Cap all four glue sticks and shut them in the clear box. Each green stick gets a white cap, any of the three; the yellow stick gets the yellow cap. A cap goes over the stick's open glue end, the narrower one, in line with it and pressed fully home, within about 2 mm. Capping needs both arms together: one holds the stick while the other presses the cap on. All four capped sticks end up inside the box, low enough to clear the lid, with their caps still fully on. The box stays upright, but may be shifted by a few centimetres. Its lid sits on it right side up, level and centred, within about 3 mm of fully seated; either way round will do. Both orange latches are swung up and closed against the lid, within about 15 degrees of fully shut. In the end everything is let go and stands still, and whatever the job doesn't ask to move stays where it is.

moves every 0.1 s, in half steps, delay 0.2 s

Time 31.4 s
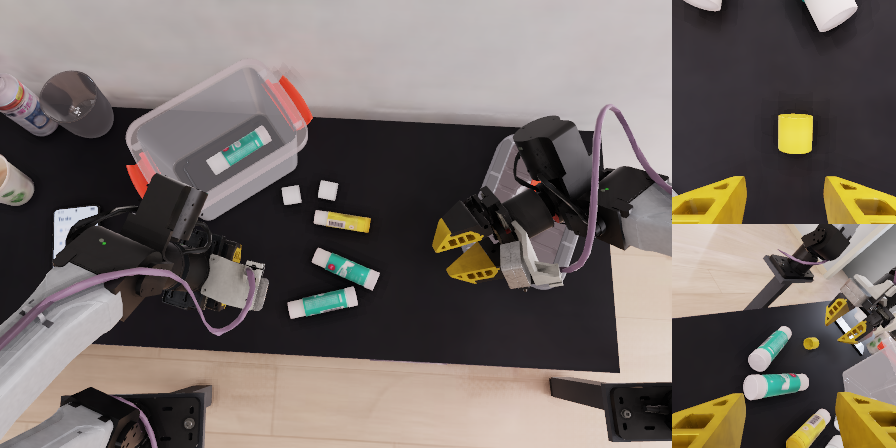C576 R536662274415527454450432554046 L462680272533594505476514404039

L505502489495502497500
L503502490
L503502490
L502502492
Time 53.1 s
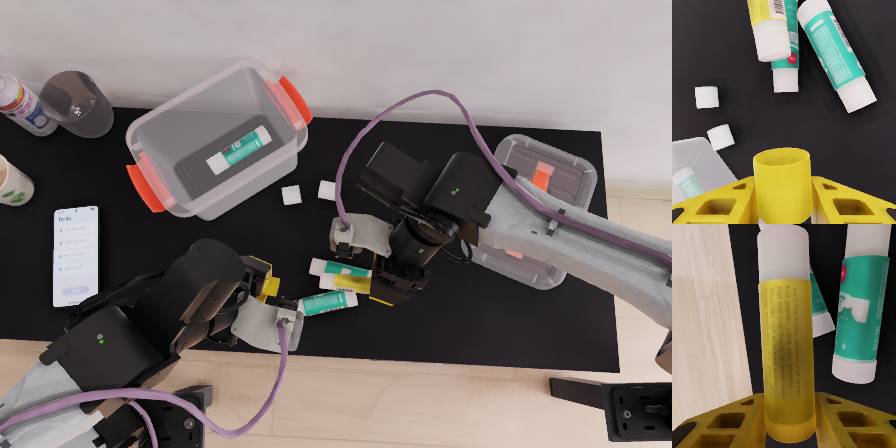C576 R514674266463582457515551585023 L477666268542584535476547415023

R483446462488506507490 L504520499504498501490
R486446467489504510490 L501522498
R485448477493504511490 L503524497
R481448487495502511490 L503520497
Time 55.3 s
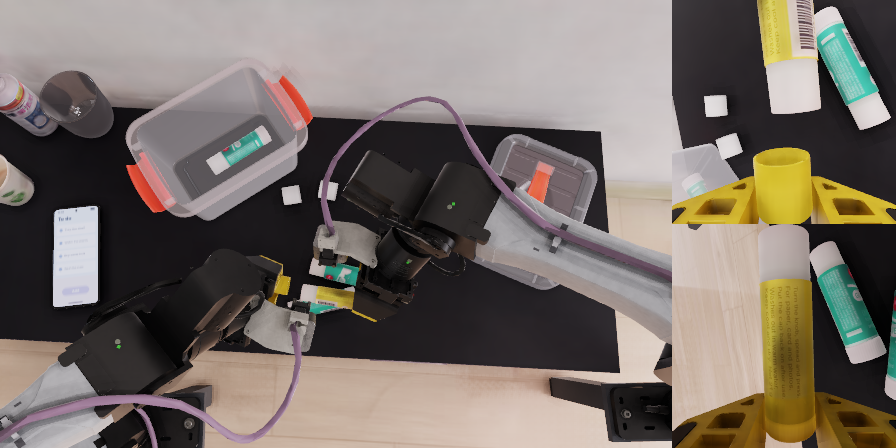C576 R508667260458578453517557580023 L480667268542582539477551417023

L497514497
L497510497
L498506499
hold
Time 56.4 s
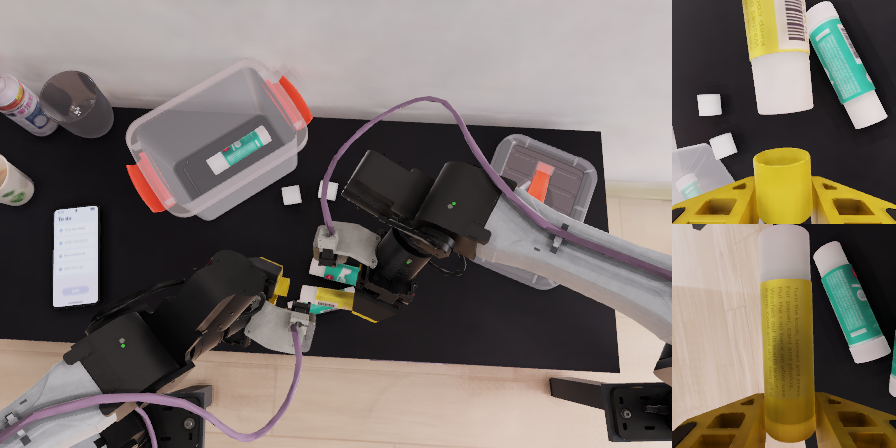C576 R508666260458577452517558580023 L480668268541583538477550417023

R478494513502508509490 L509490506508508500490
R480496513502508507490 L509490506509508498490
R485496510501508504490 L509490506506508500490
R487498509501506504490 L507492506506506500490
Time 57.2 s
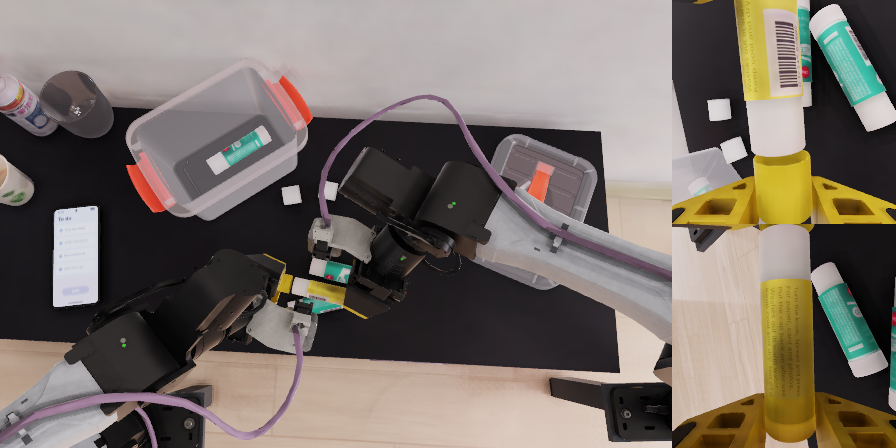C576 R505665261454576454520559578023 L481667269543581540474554420023

R482494512504502507490 L515488500503506497490
R481492509504502507490 L523484498502506492490
R470486513507500512490 L532478496503508488490
R465480515510500517490 L539474494502510486490
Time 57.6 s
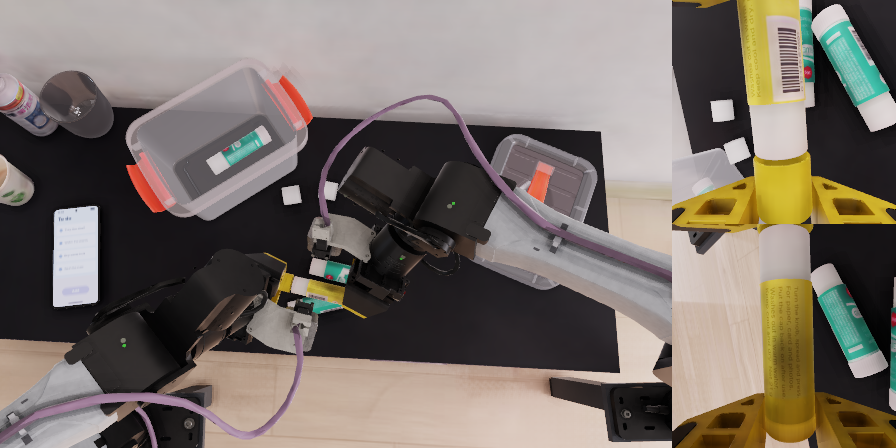C576 R505665262454576454521560578023 L482667270543580541474555421023

R458478518511500520490 L544472491502510484490
R453474521510500523490 L549468488503514482490
R453474521512500524490 L546468490502514484490
R451472520512498526490 L549464488503516482490
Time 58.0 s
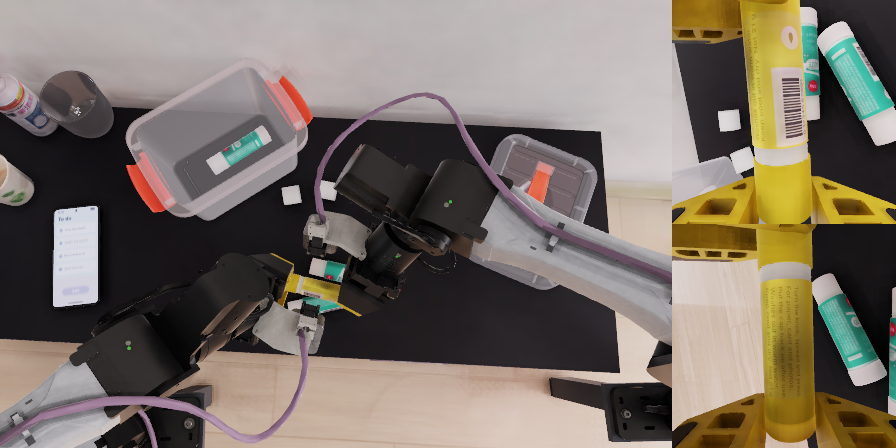C576 R503664262453576455520560578023 L484666269546579542474556421023

R449468521511498530490 L553462487504518478490
R448468523511498530490 L551460487506518479490
R444466524510498534490 L558458484506520477490
R441464526509498536490 L562454484509522473490
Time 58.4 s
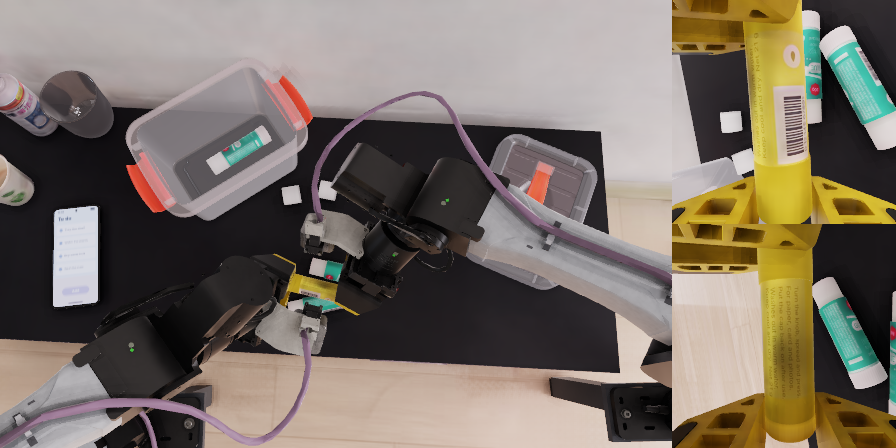C576 R503664262453575454521560577023 L485666269546578542475557422023

R439464527511498536490 L562454484509522473490
R439464527511498536490 L562454484512524472490
R441464528509498538490 L562452484512524470490
R441462526509498538490 L564450484512524470490
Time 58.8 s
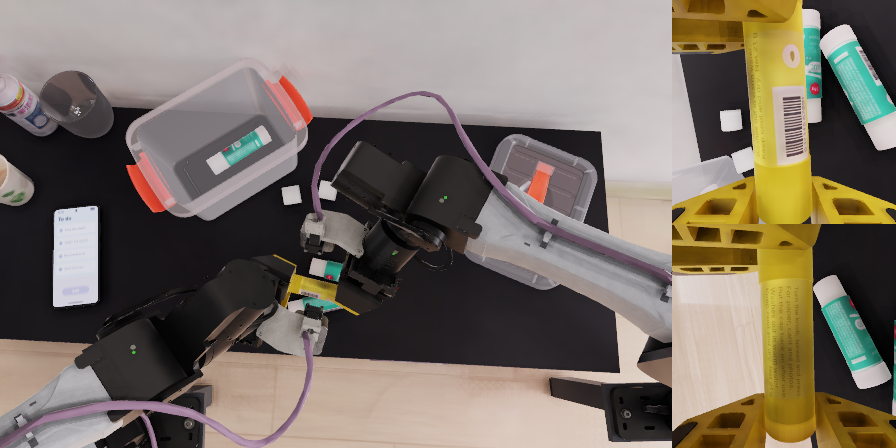C576 R502664262453574452521562576023 L485666269545578543476557422023

R443462526511498538490 L564448484512524472490
R441462526513498537490 L564450484510526472490
R443462528513498537490 L564450484510526472490
R443464528515498535490 L564450484508526471490
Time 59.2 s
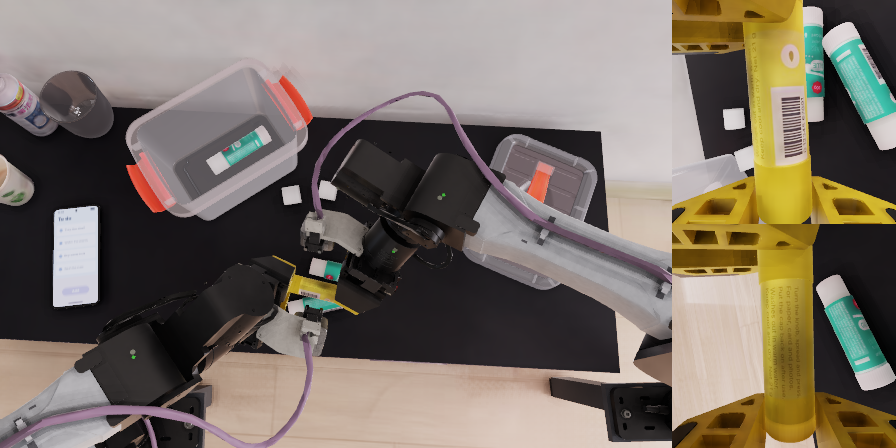C576 R502664262452573450520564574023 L484666269545577546476559423023

R443462528515498535490 L564450484507526473490
R443462528515498535490 L564450484507526473490
R443462528515498537490 L564450484507526473490
R443464528515498537490 L564450484507526473490
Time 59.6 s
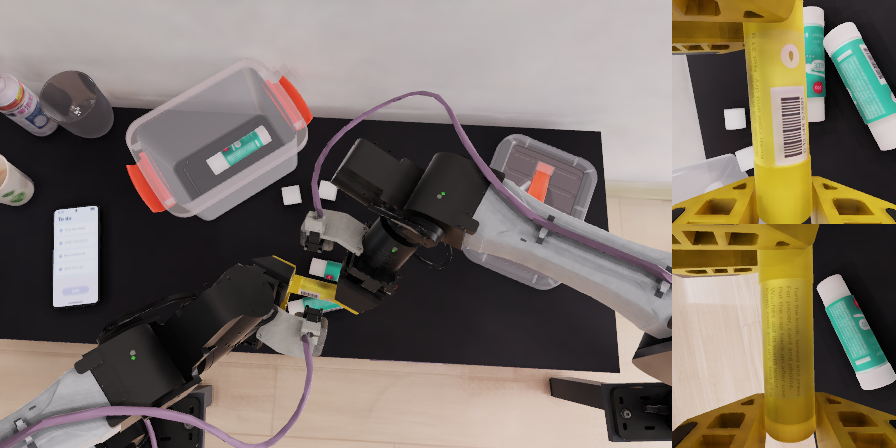C576 R502664262453572450520564574023 L484666269545577546476560424023

R443464528515498537490 L564450484507526473490
R459476520512498526490 L544464489507520481490
R476486514506500516490 L524478494507512489490
R485494508503500511525 L513486497505508495490
R497500503499500504525 L501494502506504502490
R495502503499500504521 L502496501504504501490
R502504501 L499496502
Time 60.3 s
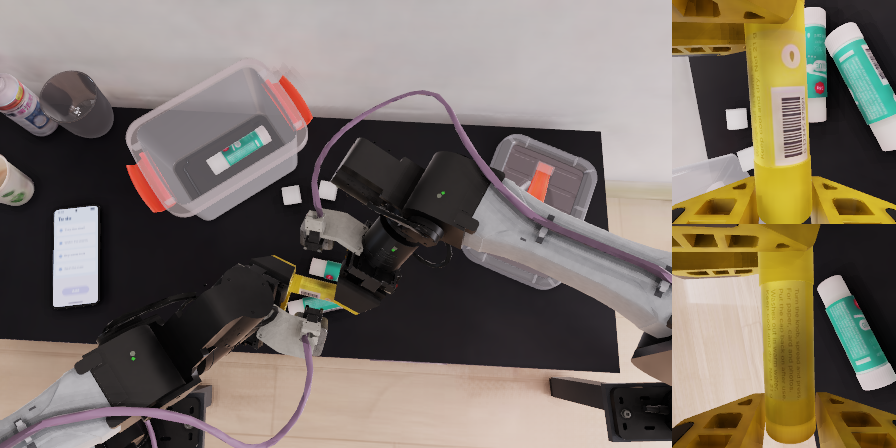C576 R502664262452572450520565574036 L485666269545576546476561424023

R508502502 L483496508
R515500506 L466496512500502500490
R525494507 L452488524493494496490
R535490507 L447480535484490491490
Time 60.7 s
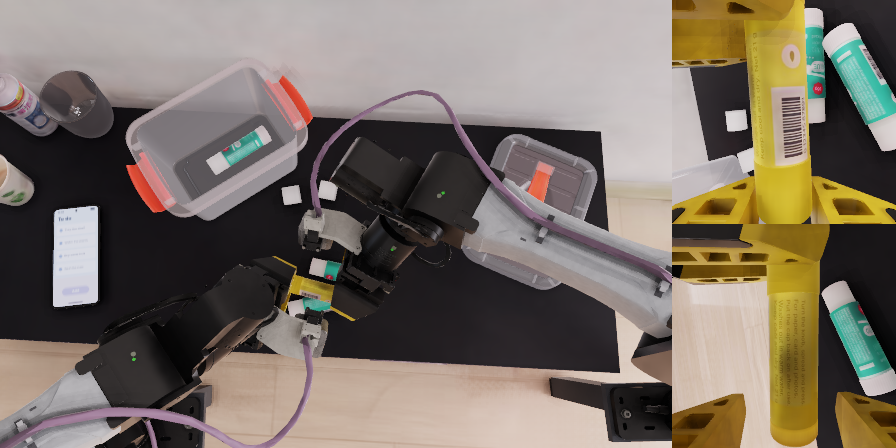C576 R501664262451571449519565573046 L484667269545576546475561424023

R541484509508502502500 L453474545474484489490
R543470509516502509500 L463462552468484487490
R536460512525502515500 L478452560467482485490
R528460520534502519500 L480452561465482484490
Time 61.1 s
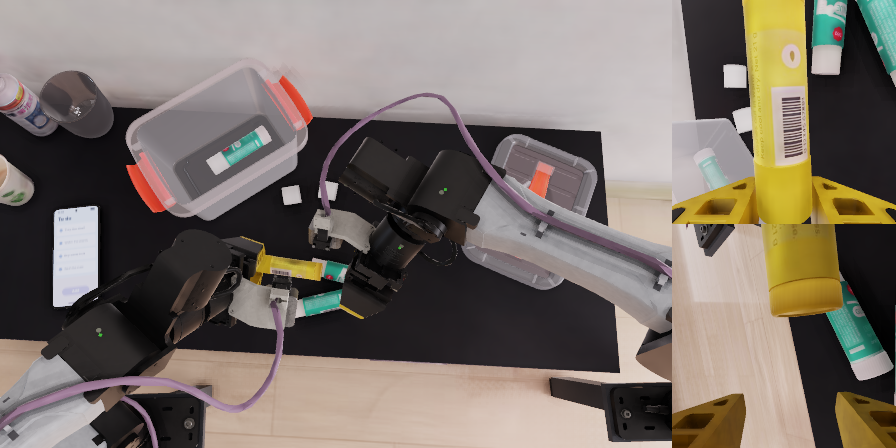C576 R506667262453571448522567571046 L474666277541579545487554417023

R523476529538504519500 L479456556460478485490
R524492533541506517500 L477460554459476485490
R521502537541508515500 L477460554459472485490
R519502538541508515500 L476462552458470487490
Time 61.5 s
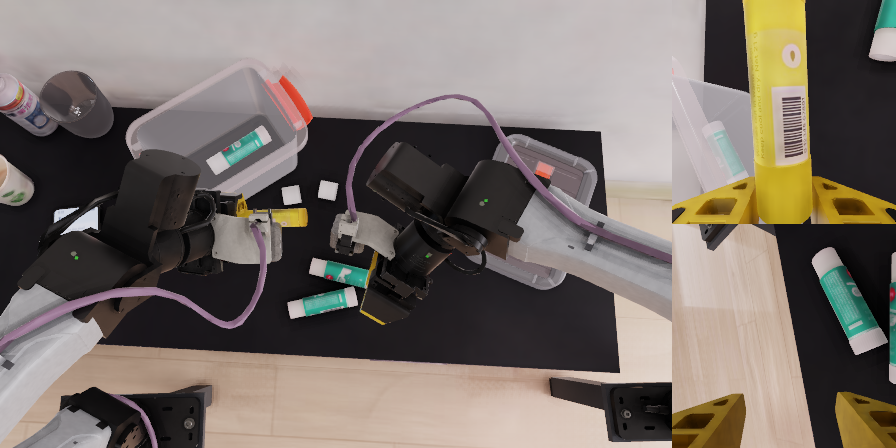C576 R511663262449573454520562576046 L469660290539584538503541409023

R512500540543508518500 L473466553458468489490
R511500542543508518500 L471472554458468489490
R509500542545508516500 L469488554457466491490
R509502542545508516500 L468500551455464490490
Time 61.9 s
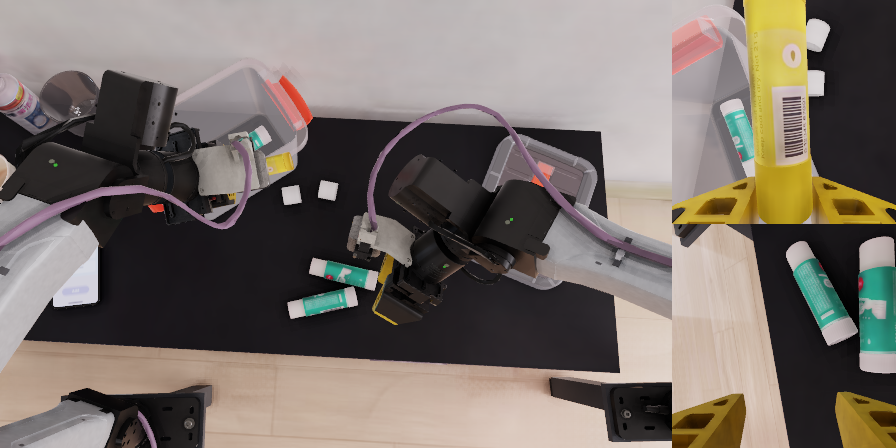C576 R515667263446576465520552583046 L465655303537588530520524405023

R506502541545508516500 L473526538455462492490
R504502538543508516500 L478544529456462492490
R500500537541508515500 L487564509462466494490
R499498535540508515500 L494574498469470494490
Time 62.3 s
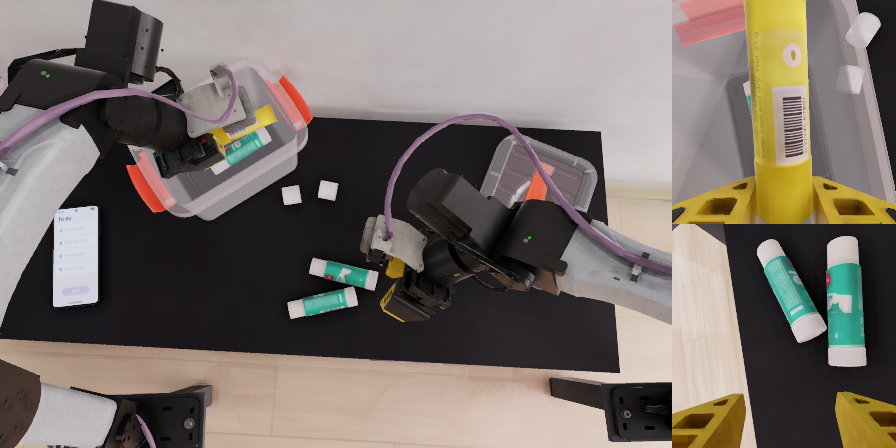C576 R518672266442578477521541589046 L460657315534592521539507408023

R496492530536506514500 L499562496477476494490
R493490525536504514500 L499570498485484494490
R492488523534504511500 L500578500491490495490
R494486521532504511500 L500574500495494495490
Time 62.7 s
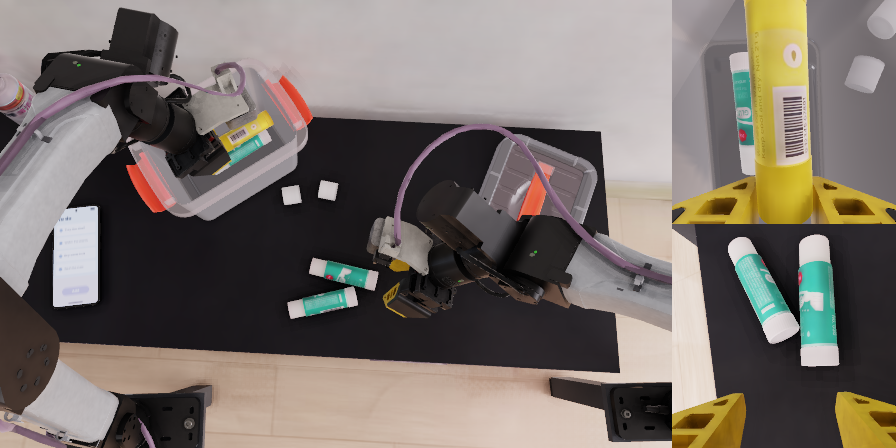C576 R519676268440579487523532592046 L458669316532594512551493414023

R492490521530506510500 L499568504497496495490
R494492521530506510500 L500558508
R492498521527506509500 L501548511
R491500518522504510500 L500544506
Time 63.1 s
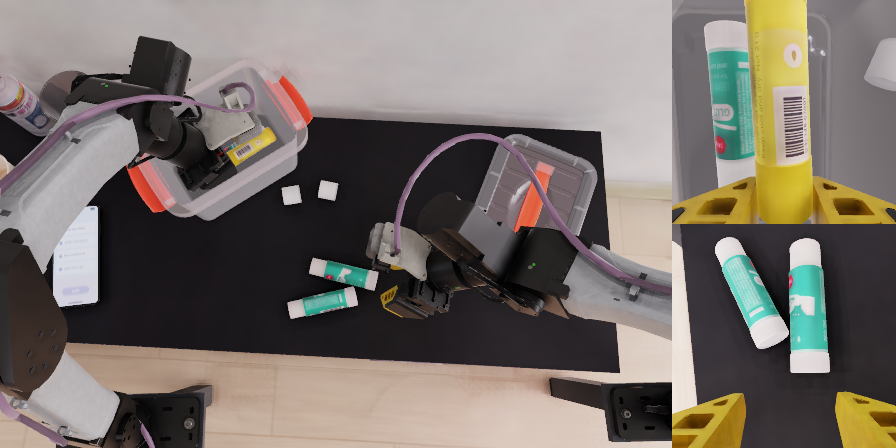C576 R519679269439579495523523594046 L458682315531594510554491416023

R489500518520504510500 L499534504
R490504516516504509500 L499528502
R493506512515504506500 L498520499
R497506512512502503500 L497516497
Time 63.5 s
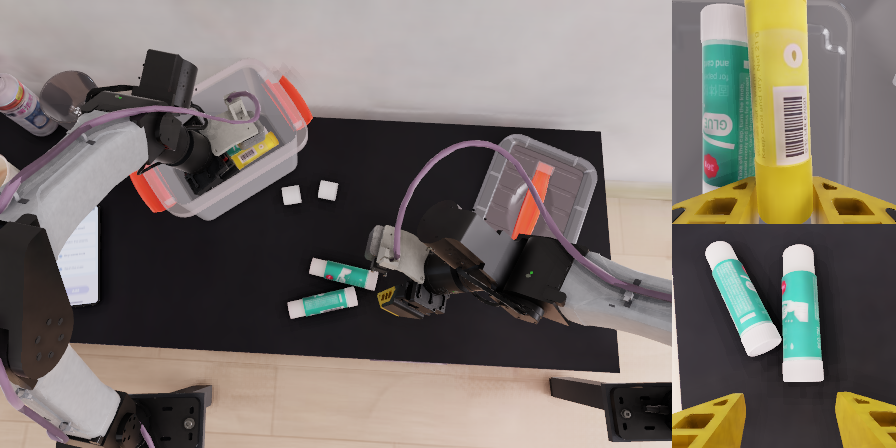C576 R518679270437577499523520595046 L458687316532594511554492416023

R501508511510504501500 L497512495495500497514
R503508511510504501500 L498510493495500497512
R503508511510504501500 L496510493495500497511
R504508509510504501500 L496510491492500498500
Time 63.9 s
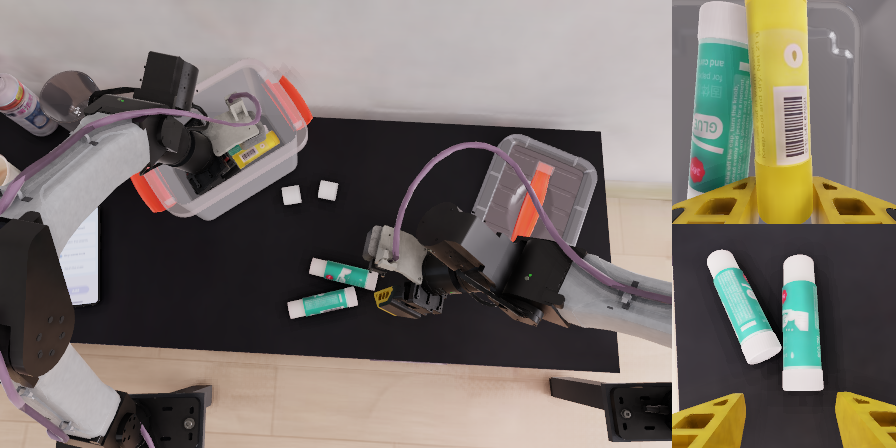C576 R517679270435576500523519596046 L459688316532594513554493416029

R504508509509504498500 L496510491492500498500
R504508509509504498500 L496510491492500498500
R504508509509502498500 L496496491492500498500
R504508509509502498500 L496480491492500498500
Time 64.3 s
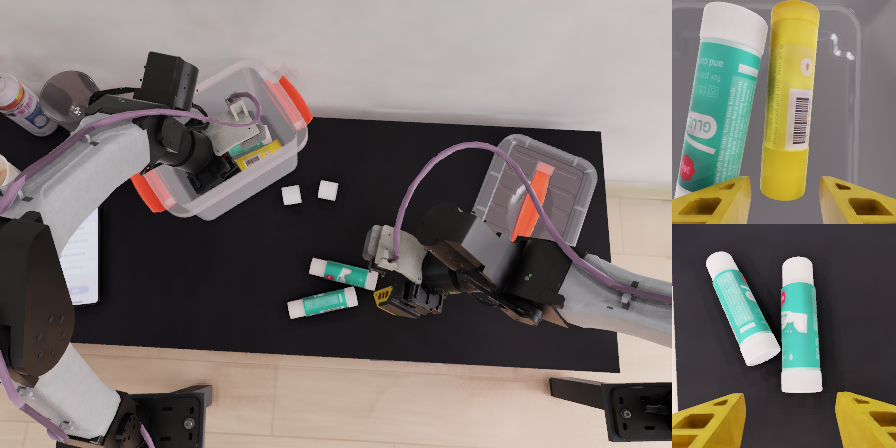C576 R516679270435576501523518596046 L459688317532594513554493416034

R504508507509502498500 L496454491492500498500
R504508507508502500500 L496428493495500497500
R504506509508502500500 L497402497
R504506509508502500500 L496386493
R504506509508502500500 L496392491
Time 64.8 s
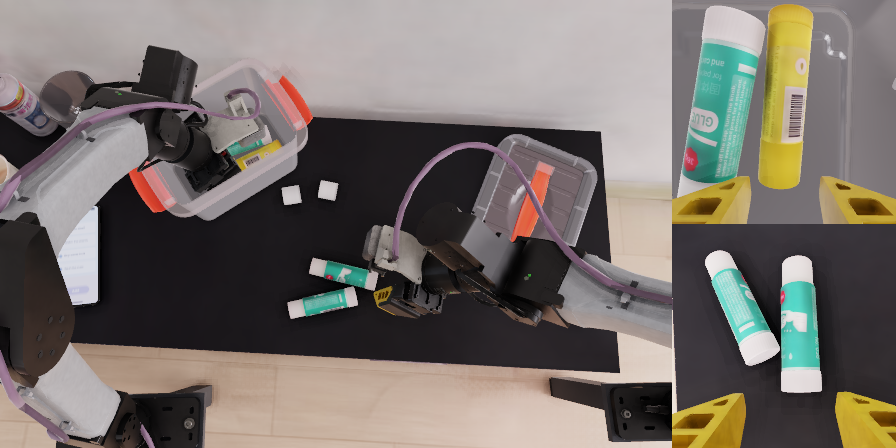C576 R516679270435576501523518596046 L459685316532594511554491416034

R504506507508502500500 L495398486
R504506507508502500500 L495412480492500498500
R504506507508502500500 L494420478492500498500
R504506507508502500500 L493426480493500496500
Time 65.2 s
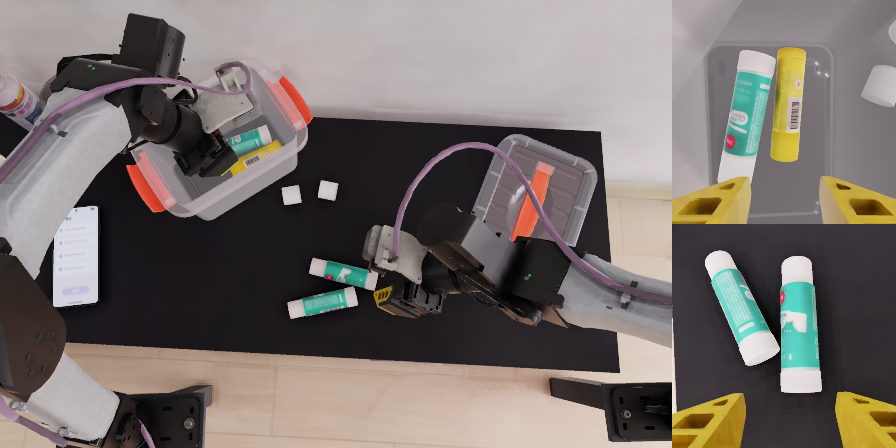C576 R517679270435576501523518596046 L459671318532594513554493416034

R502504507508502500500 L493434480495500497500
R502504507508502500500 L494440482
R502504507506502500500 L496444482
R502504507506502500500 L496450484
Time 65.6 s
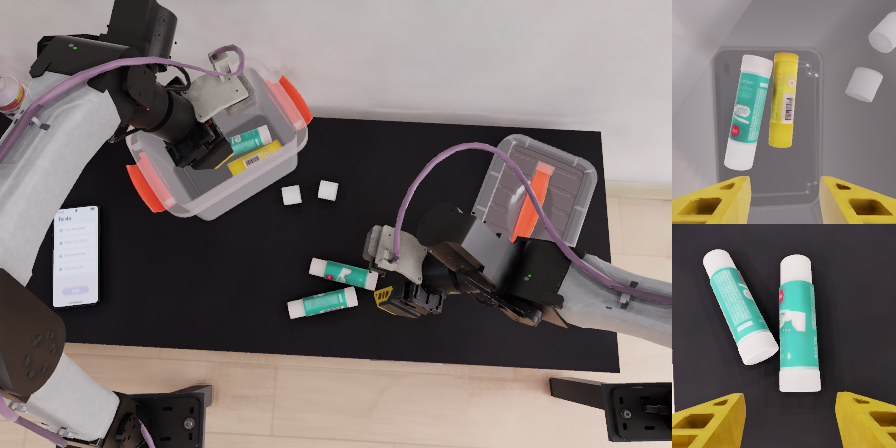C576 R517680270435576501523518596046 L459664318532594511554492416034

R502504507506502500500 L495450486
R502504507506502500500 L497450487
R502504507506502500500 L497448489
R503504505506502500500 L497450489
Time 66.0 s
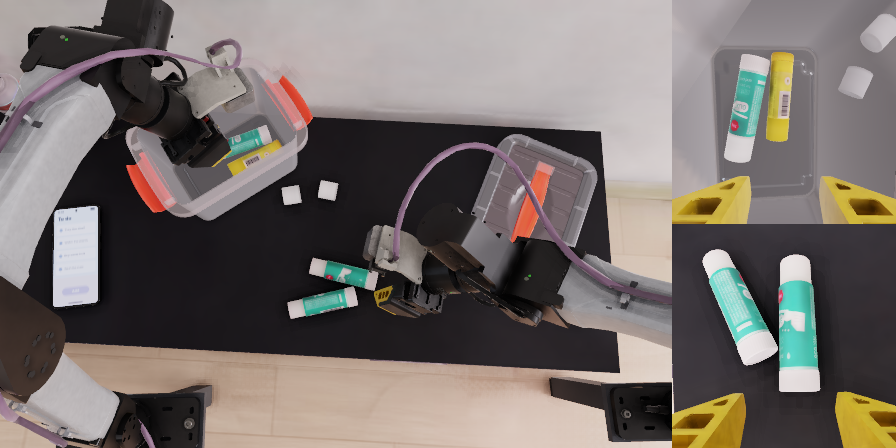C576 R517680270435576502523518596046 L459661317532594510554491417034

R503504503 L497456489
L497464487
L497466487
L497468489
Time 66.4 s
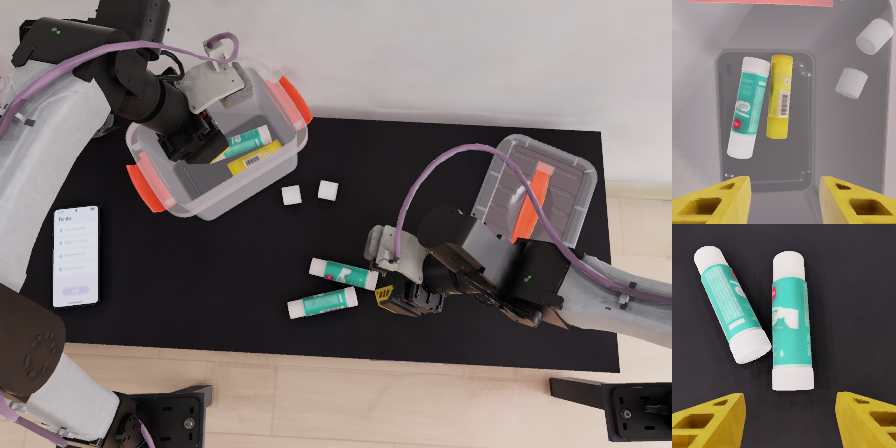C576 R517680271436577504524516596046 L459658317532594510554491417034

L497468489
L496468491
L496466491
R498496499 L496468491
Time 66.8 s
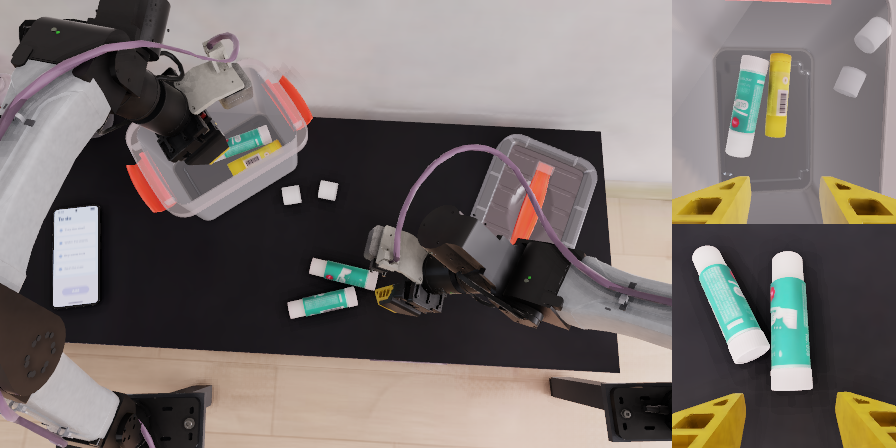C576 R517681271436576504524515596046 L459658317532594510554490417034

R498496499 L496466491
R500496500 L498466491
R500496500 L498466491
R499496502 L498466491
R499496502 L498466491
R499496502 L498466491
R499496502 L498470493
R499496502 L497480495
R499496502 L499494496
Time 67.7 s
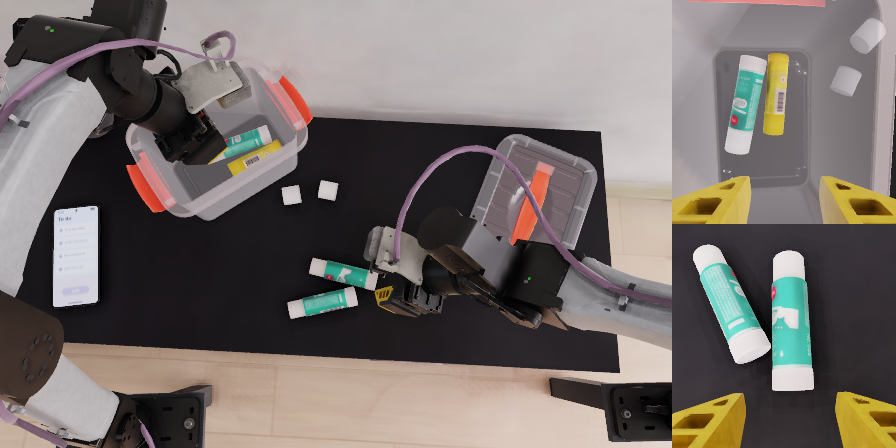C576 R517681271436576504524515596046 L458656316532594510554490417034

R499496502
R499496502 L501504498
hold
hold
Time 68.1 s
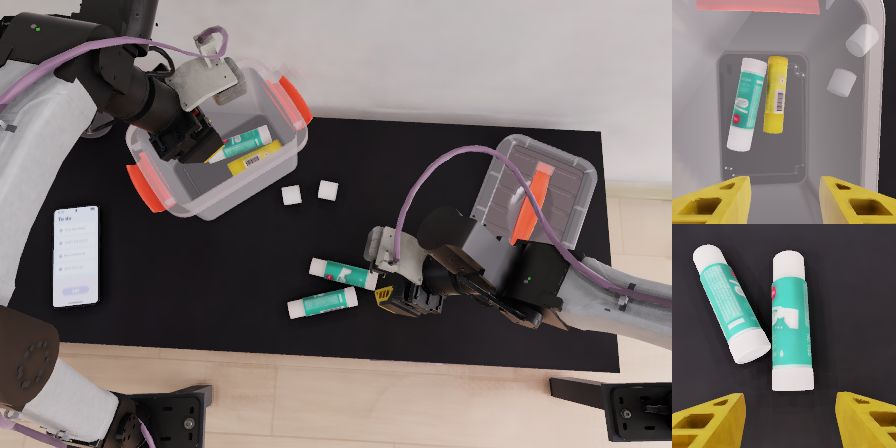C576 R517681271436576504524515596046 L458654316533594511555490417034

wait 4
R496504499 L500504500498502499512
R494510498 L500504500499502502512
R489524501 L499504502499500502507
R483536502502498501500 L499504502
R479550501 L499504502
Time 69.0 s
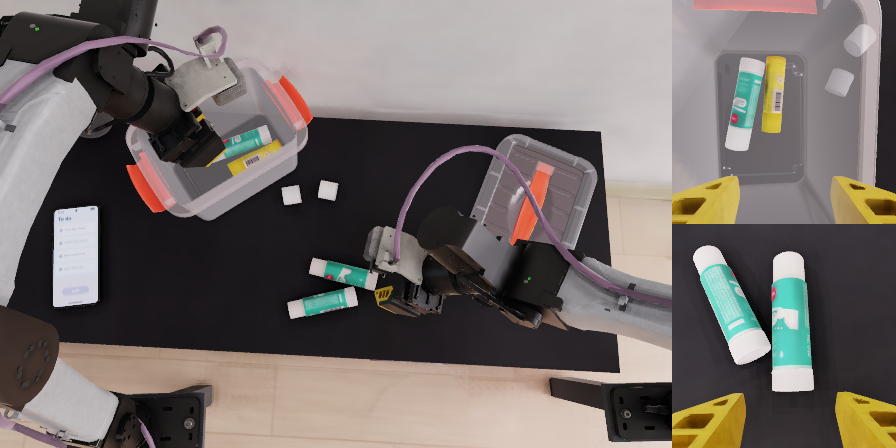C576 R517680271435576504524515596046 L458654316534594511554490417046

R477556500502500501500 L499504502
R473546501 L499504502
R472536503 L499504502
R474526503501502504500 L499504502
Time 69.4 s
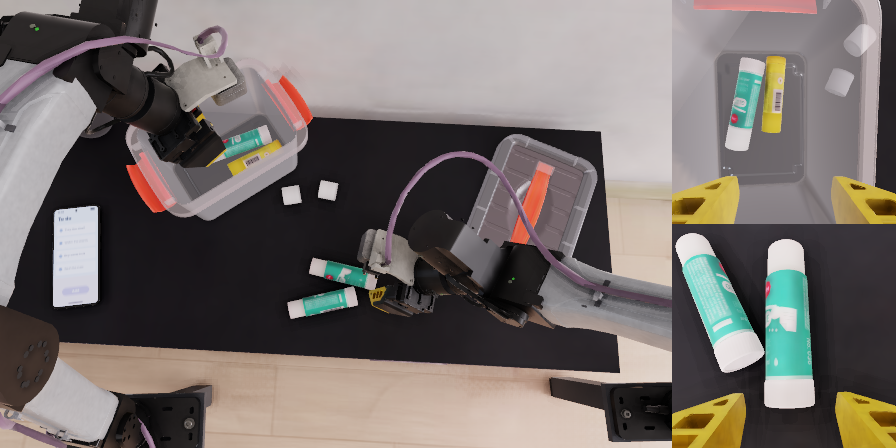C576 R515687271436576504523514596046 L458654316534594511554490417046

R476520504501504504500 L500506500
R478510504 L500506500
R482506504 L500506500
R484504504 L500506500
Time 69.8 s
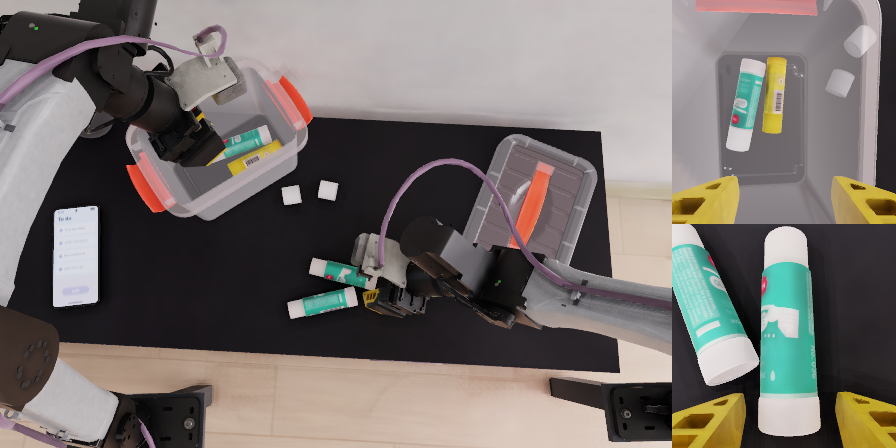C576 R513691271435576505523514596046 L458653316534593511554490417046

R489506503 L500506500
R489506501498502501460 L500506500
R489508501498502501460 L500506500
R491508502498502501472 L500506500
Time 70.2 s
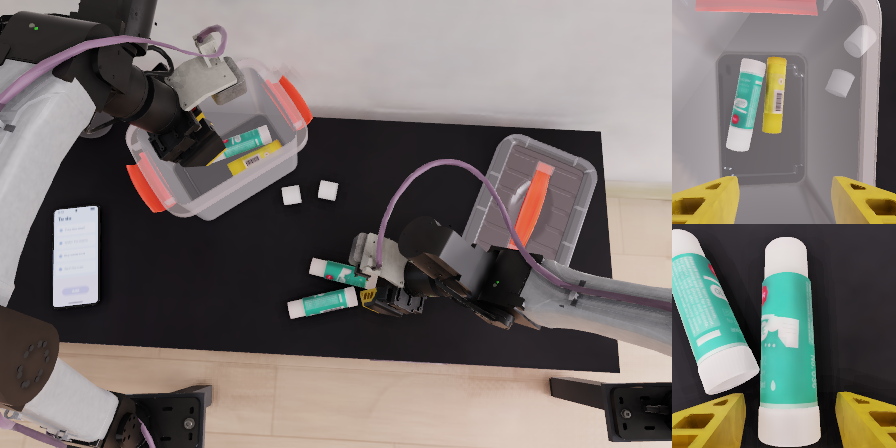C576 R512690272434575505523513597037 L458653316534594511555490417046

R491508502498502501472 L500506500
R491508502498502501472 L498506499
R504492499496502499490 L498506499
R518476496497500497490 L500504500
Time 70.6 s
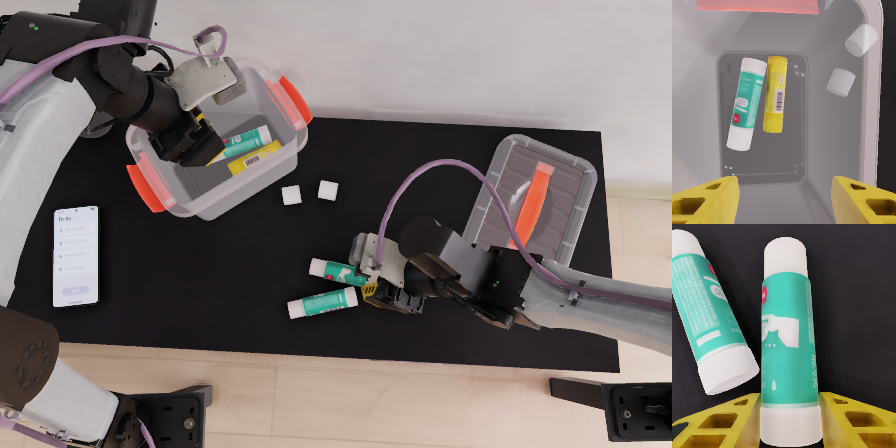C576 R512690272434575505523513597029 L458653316533594511555490417046

R522468496485500502490 L512506493501506502500
R523460490473500507490 L525506484505510503500
R519456491461500514490 L547508473510518509500
R516460486454500519490 L564506461515524512500
R516460477449498520490 L574496456523530514500
R514458471447496519490 L573488458529530516500
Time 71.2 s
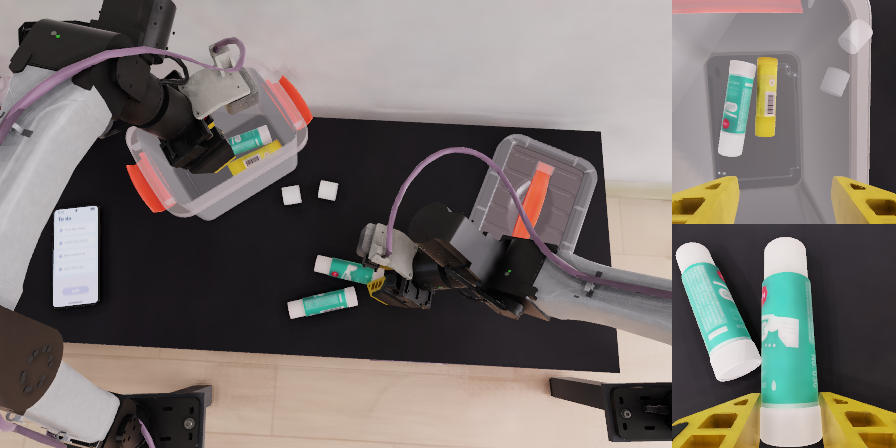C576 R514687272432573498523524594029 L462656313531595509550492414046

R513458468457496515490 L555488471525524513500
R515452467457494515490 L552494475525524515500
R518446465455494515490 L557500474524524517500
R519450468457494513490 L548502474523522516500
